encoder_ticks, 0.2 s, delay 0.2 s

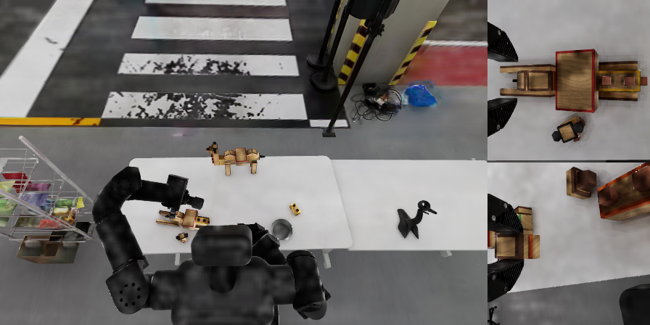R joints 5 -18 31 -111 -156 -35 -51, 310 19 89, 19 67 -72, -96 28 1, 31. L joints -109 30 -145 -105 43 47 -30, 425 277 152, 4 24 -97, -98 19 1, 46. Camera -94 -38 1429, 53 -4 -85, -4 -100 2
2108,1843,2399,786,277,1648,1470,31,803,2384,403,851,2534,2584,1711,46

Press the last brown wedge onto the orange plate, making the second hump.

1899,1952,2500,874,287,1540,1424,17,803,2384,403,851,2534,2584,1711,47
